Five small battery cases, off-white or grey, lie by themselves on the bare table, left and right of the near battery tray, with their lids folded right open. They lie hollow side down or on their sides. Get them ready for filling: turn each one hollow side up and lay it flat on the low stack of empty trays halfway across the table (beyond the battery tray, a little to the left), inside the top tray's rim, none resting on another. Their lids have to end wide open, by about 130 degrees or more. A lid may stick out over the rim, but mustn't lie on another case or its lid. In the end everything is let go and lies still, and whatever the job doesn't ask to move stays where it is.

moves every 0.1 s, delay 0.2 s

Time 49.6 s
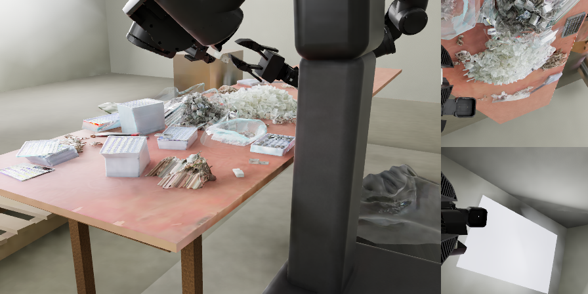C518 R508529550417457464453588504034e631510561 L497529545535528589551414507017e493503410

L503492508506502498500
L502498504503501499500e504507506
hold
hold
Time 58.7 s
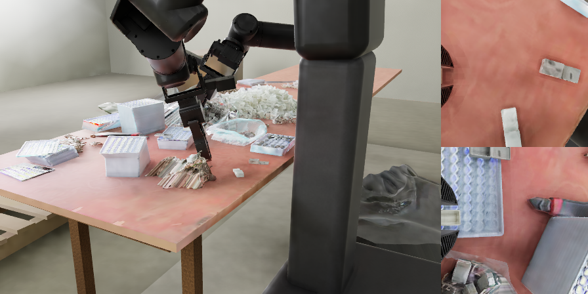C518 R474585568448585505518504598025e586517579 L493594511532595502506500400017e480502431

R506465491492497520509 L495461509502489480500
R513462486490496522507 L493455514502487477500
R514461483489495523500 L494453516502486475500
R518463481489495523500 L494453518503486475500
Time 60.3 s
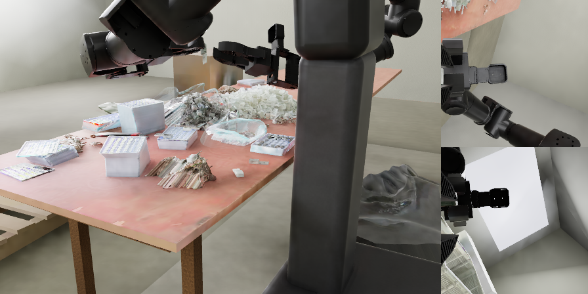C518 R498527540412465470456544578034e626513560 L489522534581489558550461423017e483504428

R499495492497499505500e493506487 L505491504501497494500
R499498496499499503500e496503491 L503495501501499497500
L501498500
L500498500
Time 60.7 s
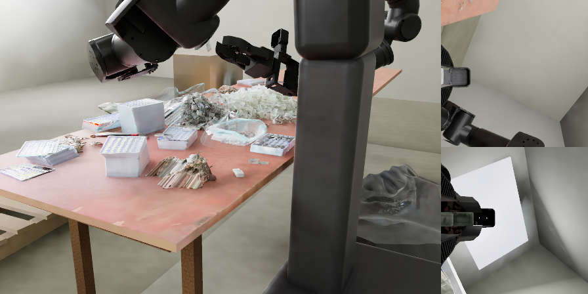C518 R499524537416455470450543575034e623516555 L490518536576480562550456425017e485505426

L500498500
L500498500
L500498500
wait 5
R496497499
R493495499
R491492499
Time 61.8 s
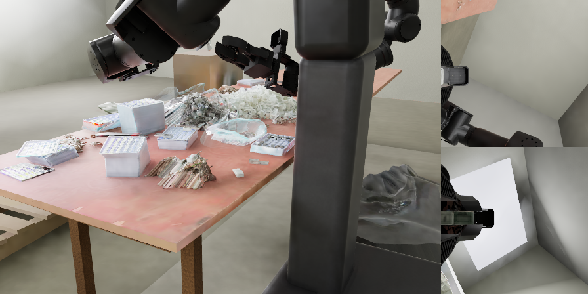C518 R498524537416456469450543575034e623516555 L490517536576479562550457425017e485505426

R491492498
R491493497
R492494497
R495496498
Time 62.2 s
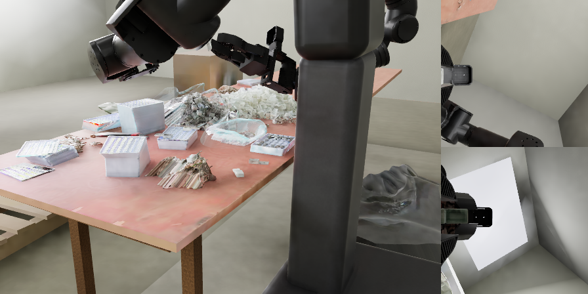C518 R495522536416456469450543575034e621517555 L490517536576479562550457425017e485505426

R495497497
R494497497
R495497497
R496497498
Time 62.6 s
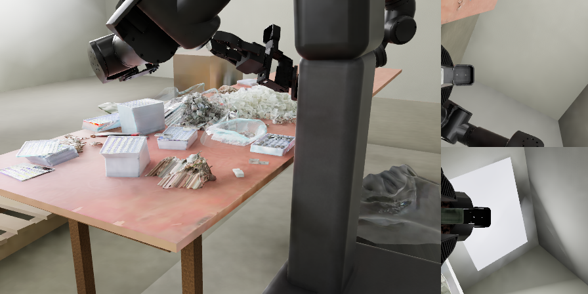C518 R493521536416456469450543575034e620517555 L490517536576479562550457425017e485505426

R496497497e496501505
R497498498500500500478e496501506
R499499499500500500478
R500500500499500500483
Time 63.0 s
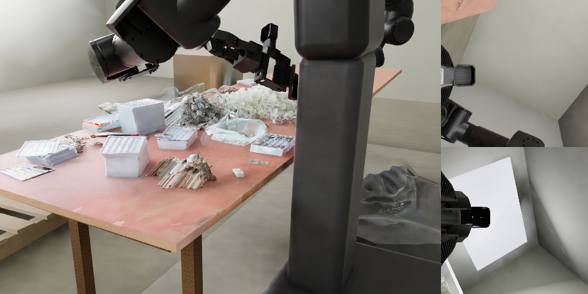C518 R491520535416455469450542575029e619518555 L490517536576479562550457425017e485505426

R500500500499500500494
R500501500500500500495
R500500500500501500495
R500501500500501500495 L500500500500500500517
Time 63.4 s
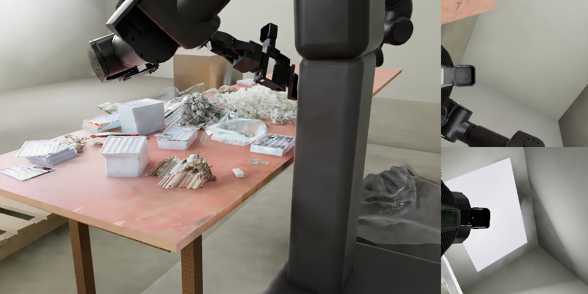C518 R491520535416455469450543575017e618518556 L490517536576479562550457425017e485505426

R500501501500500500505 L499500499500500500517
L499500499500500500514
R501499500 L499501500500500500506
R505500503 L494500497
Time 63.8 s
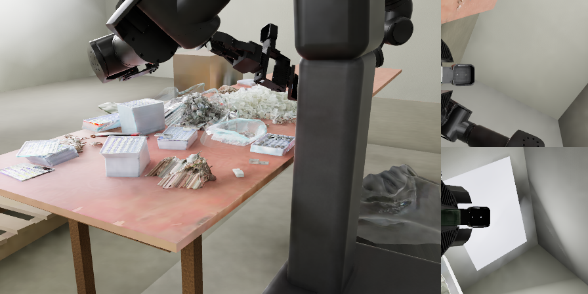C518 R491520535416455470450543575017e619518556 L490517536576479562549457425033e485505426

R509500506 L490500494
R509504510502501495500 L491507488496497503500
R507508513504502490500 L494514484492495506500
R500518517508502483500 L506527475486492511500
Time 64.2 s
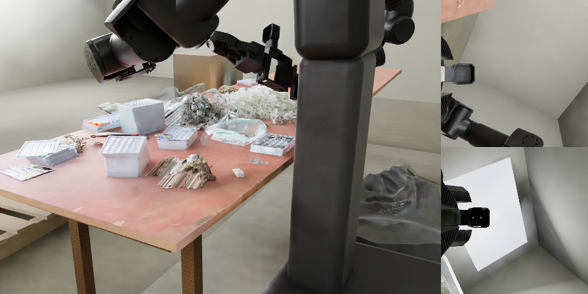C518 R494522537413461470453544577017e623515560 L487519532575484564553456427034e485502420

R493527521510503478500 L516537470482490514500
R489530522512504475500 L524544465479490515500
R486533520512503473500 L528547465478489515500
R484533518512503474500 L530548465478489516500
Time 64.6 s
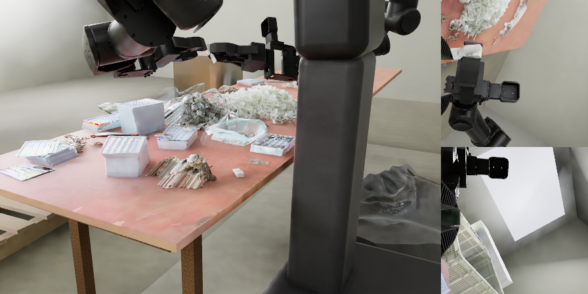C518 R491534545405492471471546584017e627510570 L490533523565513575570453447034e487493406

R482532517513503474500 L531549465478489516500e514465466
R482533514513503473500 L531549466478489515500e512471475
R480532514513503474500 L529549466478488515500
R480533510512503474500 L528550467478488515500
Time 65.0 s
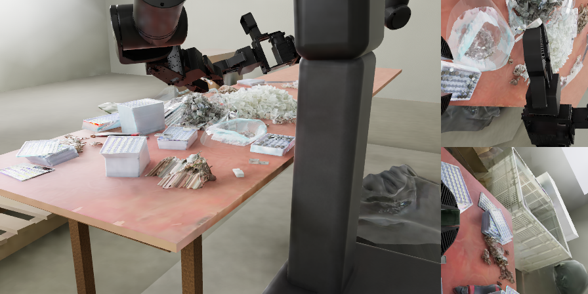C518 R485554553412543480497536593017e618509580 L500556508537556574591464481034e492480391

R480534508512503474500e441525490 L529550467478489514500
R481534507512503475500e436524481 L527548470479489513500
R482533507511503476500 L525547474480489513500
R486529505509503480500 L521539481484492510500
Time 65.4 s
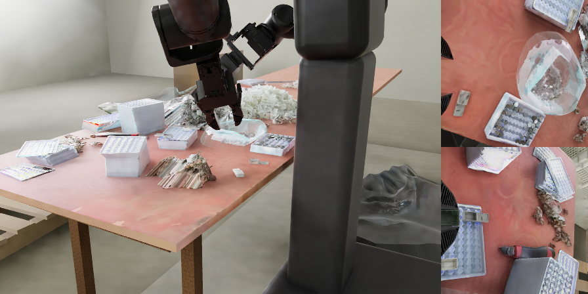C518 R480569556433574493511520597017e600515579 L506575496511581558598483505034e496481389

R489524502507502484500 L517532487487494508500
R495517501504501489500 L508523492491495506500e522526508
R496509500502501494500 L507515496495497502500e517517505
R499505501e493497505 L501507497
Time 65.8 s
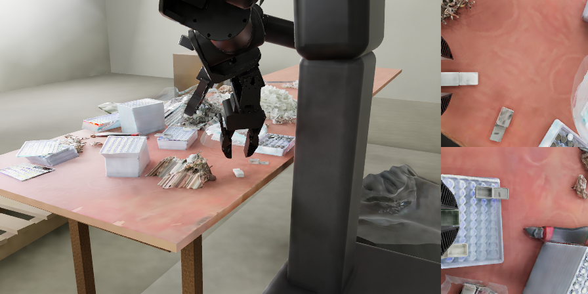C518 R476579557452588503517506598017e581520572 L512589490494591542598498517034e504492392

Re498497507 L500503498
R500501503
hold
hold
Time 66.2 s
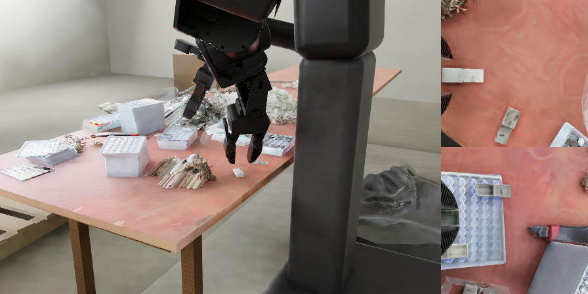C518 R475580557454589504518505598017e578519573 L512590489493591540598500519034e507496393

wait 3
R498505501 L500503502
R496510501 L499506504
R496512501 L499508505
R496512501 L499508505
R497512501 L500508504
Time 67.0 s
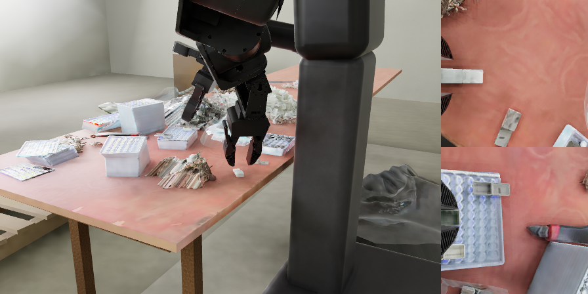C518 R474583558454589504518505598017e577519573 L512592490492591540598500519034e507497394

R498511500e497496508 L500507503
R499508500e497496509 L500505503
R500507502 L500504503
R500506500 L500505503
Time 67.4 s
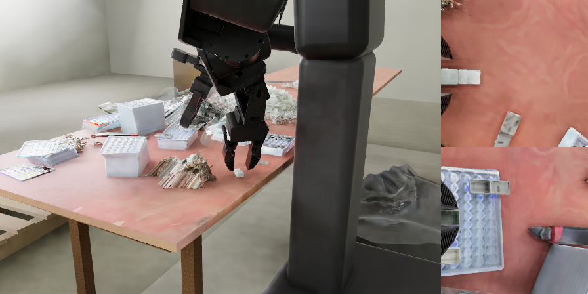C518 R473587558454589504518505598017e576518574 L512595491493592539598500519034e508499395

R500505500 L500505502
R499505501 L500505502
R499505500 L500505502
R500504500500500500514 L500503502500501500478
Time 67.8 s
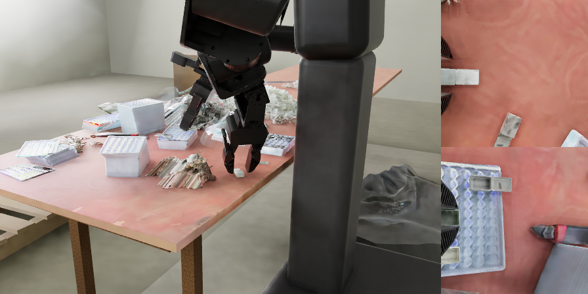C518 R473590558454589504518505598017e575518575 L512598492492592540598500519034e508500396

R500502499500500500509 L500501502500501500478
R500500500500500500506e498497506 L500500501501500500483
Re498497506 L501500500501500500493
L501500499500500500494
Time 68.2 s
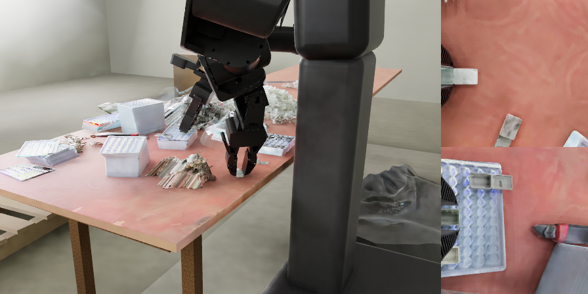C518 R472590558454589504518505598025e575517576 L511598492492591540598500519017e508500397

L501500500500500500494
L501500500500500500494
R500494499 L501493500500500500504
R500487499 L501487500
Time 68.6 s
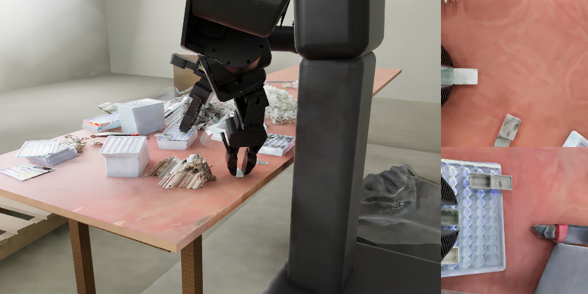C518 R473590558455589504518504598025e575517577 L512598492492591540598500519017e508499396

R499481500498500505500 L498480503505502497500
R500479500495499510500 L497476505509504494500
R507471498492498517509 L491466510514506490500
R511461495490498523509 L489457518519508486500
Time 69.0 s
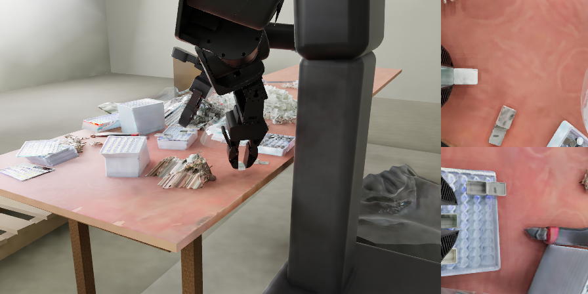C518 R472582558445584499517512598026e585516580 L512590493502588548599490514017e504493393

R518456491488497526507 L480453524522509486500
R521455489487497528500 L478453527523510484500
R525456489487497528500 L476454528523509484500
R528458487487497527500 L474455530524508485500
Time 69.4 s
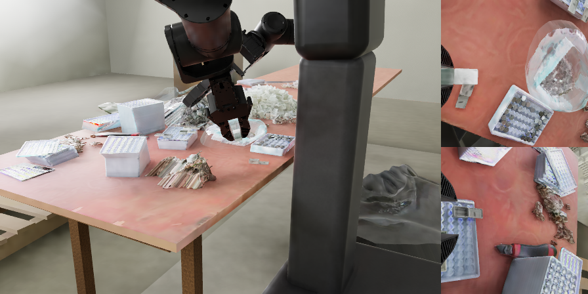C518 R476565555420558486506530595034e604512584 L510572502528567568594466494017e498485390

R529461488487497526500 L476456532524509484500e502528516
R530462488486497527500e537495476 L477456534524509484500e503537525
R531465491486498527500e529501468 L477454535524508484500
R532467492486499526500 L479454535524508483500
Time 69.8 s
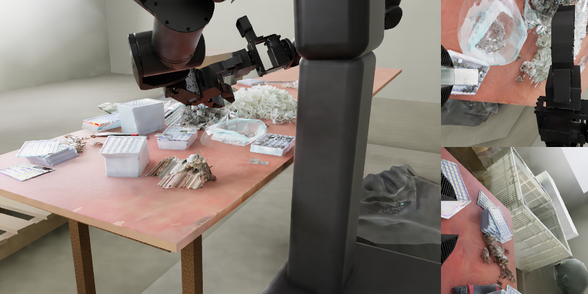C518 R487545549405515473483546587034e623507580 L503553515553530579579449466017e496492397

R532470492487498525500 L482456535523508484500
R531471492488498524500 L486459534522508485500
R524478491490499520500 L491466529518507487500
R518483491491499515500 L494474524514505490500
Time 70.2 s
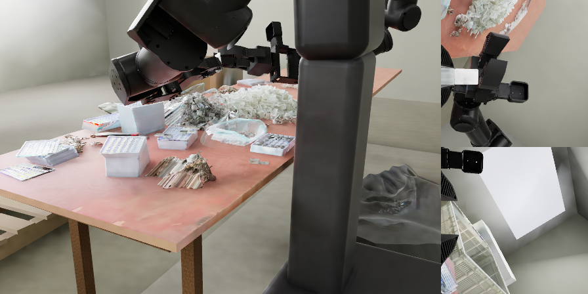C518 R501528545410468471458549576034e628510567 L498532530567484573557448437017e496507414

R509489493494499510500 L499485516509503494500
R501495495497500506500 L501493510506502497500e505510517
R498498498 L501497504503501498500e505506509
L499499502
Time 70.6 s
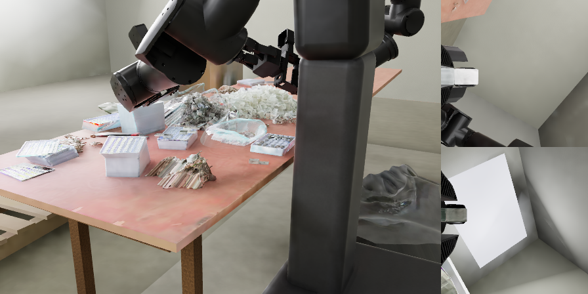C518 R504524542415455473451548572034e627512561 L498527535569471566549451428017e496512424

hold
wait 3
R496499497
R491498495
R489498494
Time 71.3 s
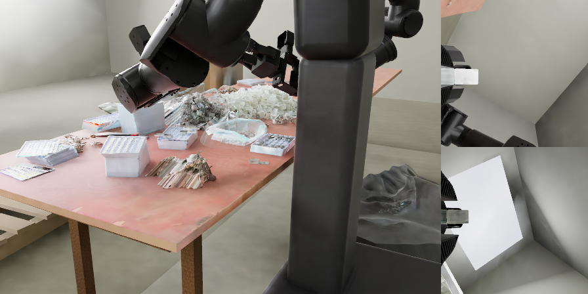C518 R503524541415454473451548572034e625514560 L498527536568469566549451428017e497513426

R491498495
R494499496501501500500
R494499496
R494498497
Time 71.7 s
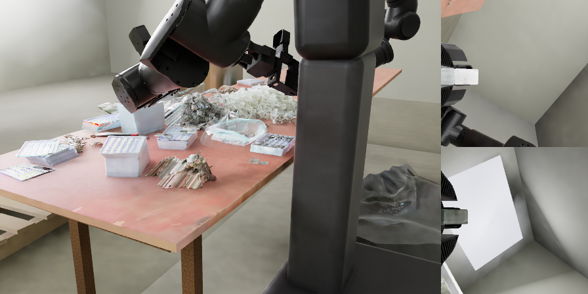C518 R500523540415454473451548573034e624515559 L498527536568469566549451428017e497513426

R495498498
R495498497
R495498497
R496498498500500500478
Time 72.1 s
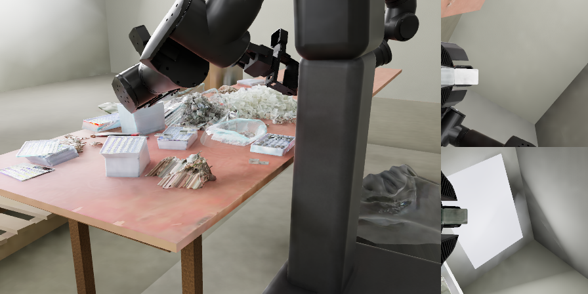C518 R498523539415454474451548573034e623516558 L498527536568469566549451428017e497513426

R498499499500500500478
R499499499500500500483
R499499499500500500493
R499499499500500500495
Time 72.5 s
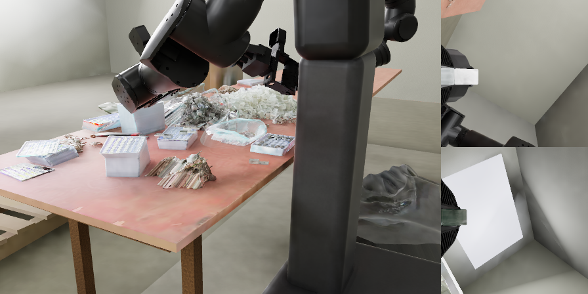C518 R497522538415454473451548573017e622516558 L497527536568470567549451428017e497513426

R499499499500500500495
R500499500500500500495 L500500500500500500517
R500500500500500500505 L500500500500500500517
R501500500 L500500500500500500514
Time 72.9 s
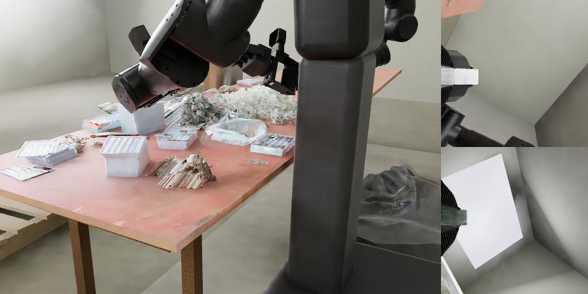C518 R497522538415454473451548573017e622516558 L497526536568469567549451428020e497513426

L500500499500500500506
R505500503 L495500497
R509501506 L491500494
R508505511502500496500 L490505491500502505500
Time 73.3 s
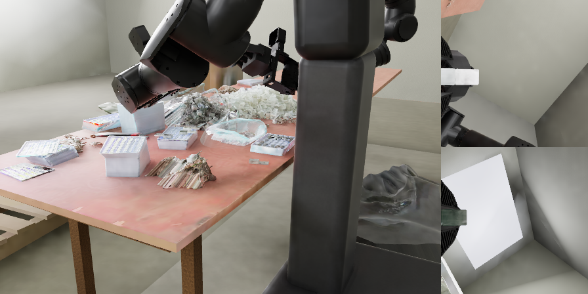C518 R498522538415454473451548573017e623515559 L497526535568469566548451427033e496513426

R506508513504501492500 L493509490500505510500
R496517517507502485500 L503519489501510517500
R488525519509502480500 L512528488501514523500
R482526521512502478500 L518533490502516525500
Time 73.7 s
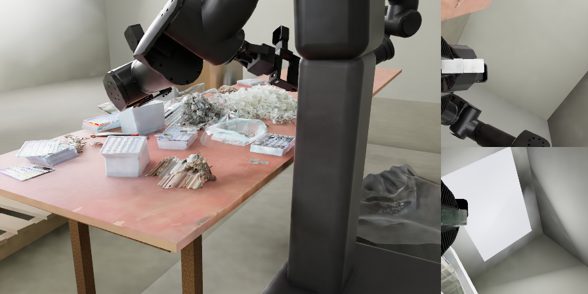C518 R499527543409468473459550576017e627511565 L497531531577479560548459423034e494512428

R479528519512502477500 L519534490502517527500
R477526519512502477500e495491526 L520536490502517527500
R477527518512503477500e489495522 L518535490502517527500
R476525519512503478500 L518537491502517527500
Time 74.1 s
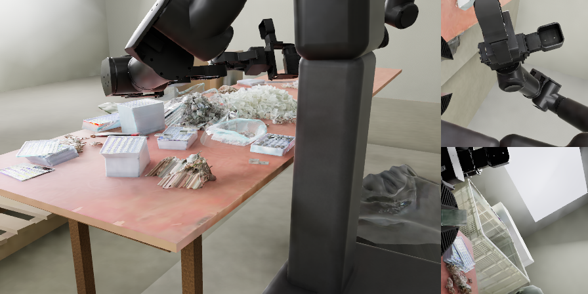C518 R490544552404512475483547587017e626506578 L506548525592516535538481409034e489510433

R475526517512502477500 L517536491503518527500
R475526517512502477500 L517536490503518527500e487491506
R474525516512502478500 L516536491502518527500e487491504
R475528515512502477500 L513538488502519527500
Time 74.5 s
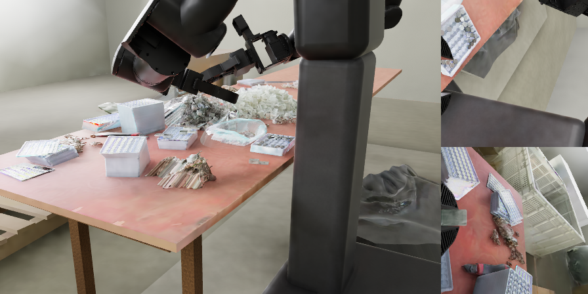C518 R482556559412545483500536593017e616508585 L513563522587547516521495402034e487509435

R475529516512502477500 L513537490503518527500
R475529515511502478500 L513536491502517526500
R477529514511503478500e432512483 L512534491502517524500
R483525511509502482500e443507481 L509528494502514519500
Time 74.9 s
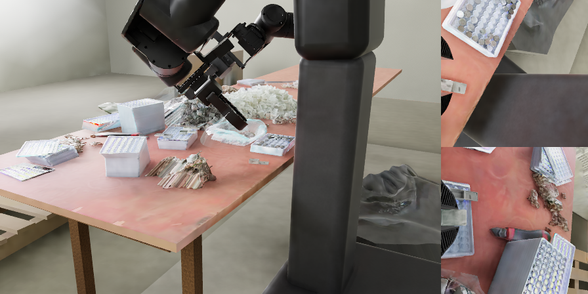C518 R473571566437578498514514598017e591513584 L518582516559581496492501400034e485508437

R487520507506502486500 L507522496501510515500
R493515507504502490500 L503515499501506510500
R496509501501501495500 L503508500501504506500
R500505501 L500504500500502503500
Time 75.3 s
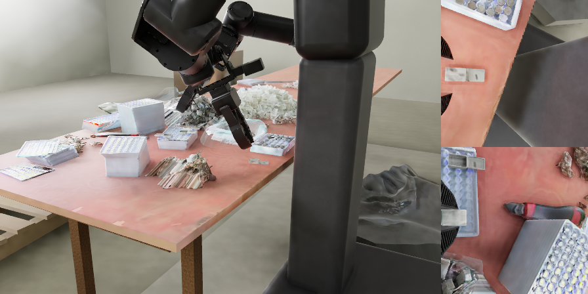C518 R468578569451587506518504598017e575515580 L520590514542590491479500402034e486509438

R500502500
hold
hold
hold
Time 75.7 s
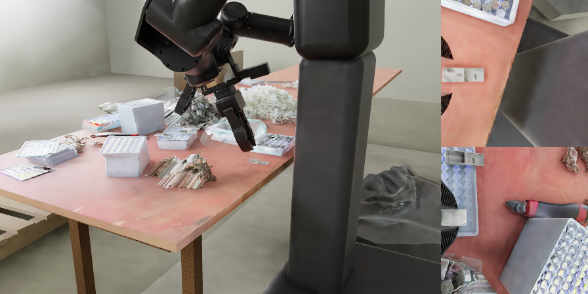C518 R468579569453588506519503598017e572515579 L520591514540591491477500403034e487510439

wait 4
R496504500 L500503501501500503500
R492507501 L500506501502500506500
R490508502501500500500 L502507500502500508500
R490508502 L502507499502499511500
R490510501 L503506500503499512500
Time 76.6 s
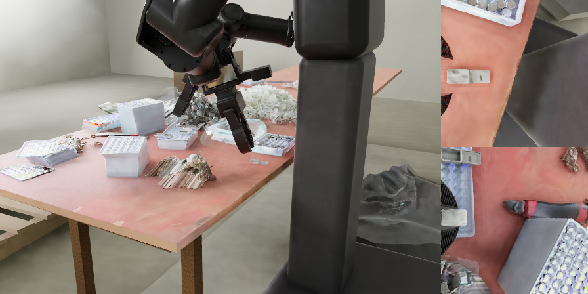C518 R466582570453588507519502598017e570515579 L519593515532595493477500403034e487510438

R491511502 L505506499503500511500
R494510502501500499500 L504507499503500510500
R496509501e493495504 L504506499502500509500
R496506500e495495505 L504504498501500507500
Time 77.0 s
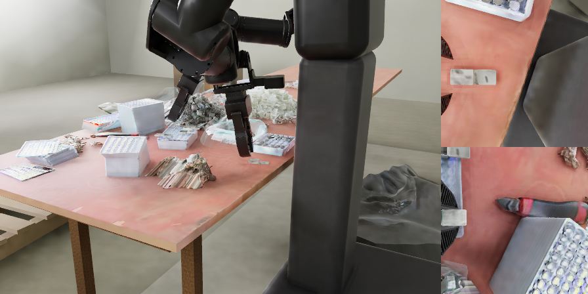C518 R462586571454588508519501598017e566514579 L518596515514599497478500402034e490512436

R498506503 L504504499501500505500
R498506501 L503505500502500505500
R499506500 L503504501501500504500
R499505500 L505504500
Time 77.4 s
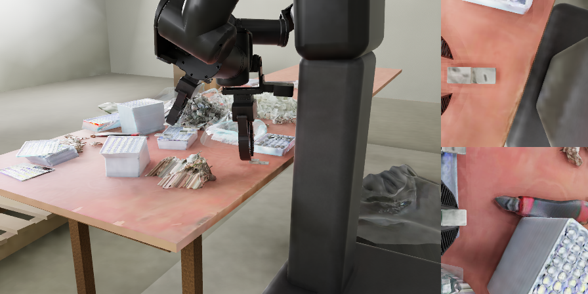C518 R461589571454588508519501598017e565513579 L518598515504600499478500402034e492513435

R499505500 L502504501
R499503500500500500514 L501504500500499500478
R499501500500500500509 L501502500501500500478
R499500500500500500506e499497505 L501501500501500500483
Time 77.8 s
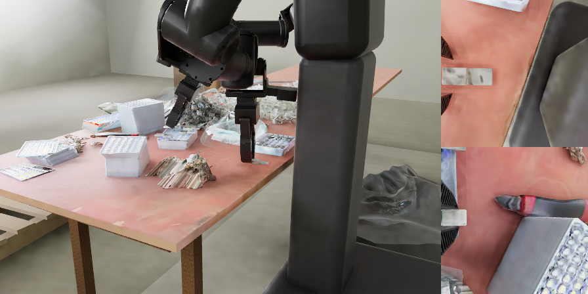C518 R461590571454588508519501598019e564512579 L519599515503600499479500402029e493514436

Re500497506 L501501499500500500493
R500500503 L501501499500500500495
R501501502 L501501499500500500495
R501501500 L501500499500500500495
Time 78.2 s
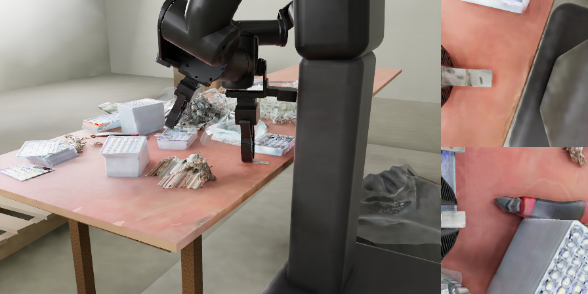C518 R461590571454588508518501598025e564512580 L519599515503600500478501402017e493514436

L501500499500500499505
hold
R500493500 L500494499
R499486500 L500488499
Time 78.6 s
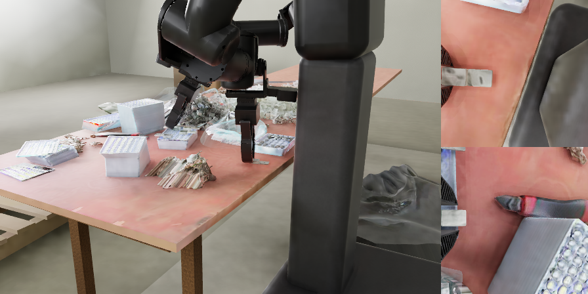C518 R461590570454589508518501598025e564512581 L519599515504600500478501402017e493513435

R499480499499499505500 L500481502500497495500
R500478499497498509500 L498478503501494490500
R508472495495496515509 L489468506502491483500
R511463490493494520509 L486460507503489477500
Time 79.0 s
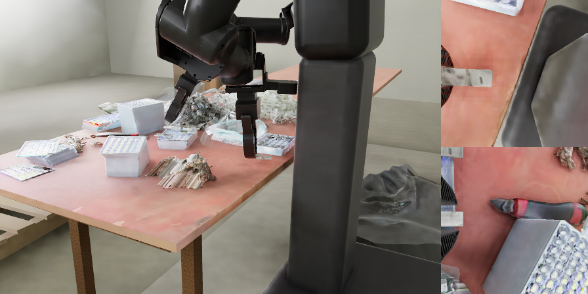C518 R461582570446584504516505599026e573511585 L521592514516599499484502401017e491511432

R518459486492493522507 L476454512504486475500
R520457483492493523500 L475453511503486473500
R524458481491493523500 L470454512503485473500
R525459480491493523500 L468456512502485473500
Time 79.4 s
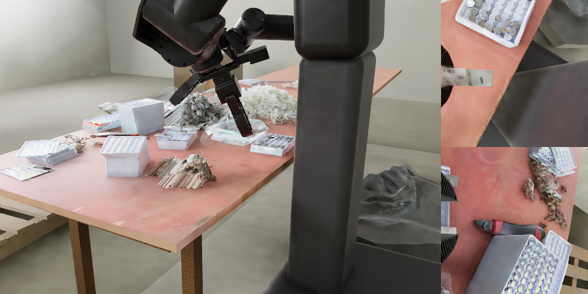C518 R466567566424565492505517598034e591510590 L517576516550587506501506400017e486507428

R526460481491493523500 L469456513502485472500
R527462480491493522500e544492491 L469457514502485472500
R527463482492494522500e538496486 L470458516502486472500
R527462482491494523500 L470458517502486472500
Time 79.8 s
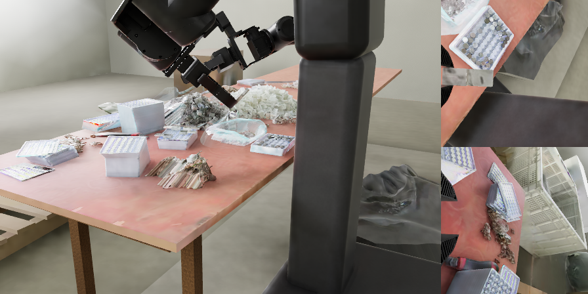C518 R476546557407528475483529594034e612506590 L505555521581554523526501404017e483504429

R527464483491494523500 L471458518503485471500
R526465484491494522500 L471459519502485471500
R523466483492494521500 L474462519501486472500
R522467483492494521500 L476462519502487473500
